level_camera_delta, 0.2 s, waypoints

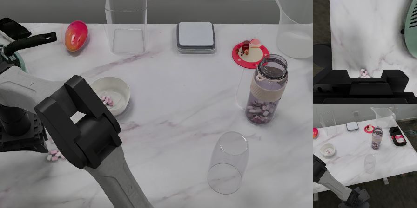R -270 888 574, -3 100 2, -20 -3 98, 33. Camera 941, 0 79 62, 100 0 0

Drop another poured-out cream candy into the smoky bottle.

R501502500500500499501
